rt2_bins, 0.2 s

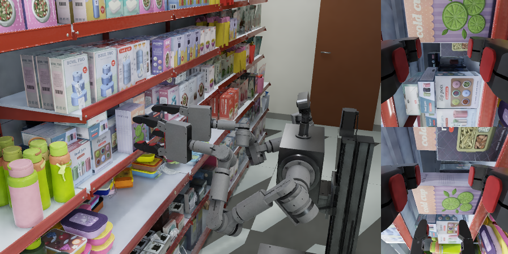R 805 -28 128, 99 11 0, 0 1 -100, 106. L 815 157 131, 97 -25 0, 1 5 -100, 106. Base. Camera 56 1696 774, 29 -89 -34, -95 -31 0

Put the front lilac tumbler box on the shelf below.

0 128 128 128 128 128 128 0 128 128 128 128 128 128 0 129 127 128
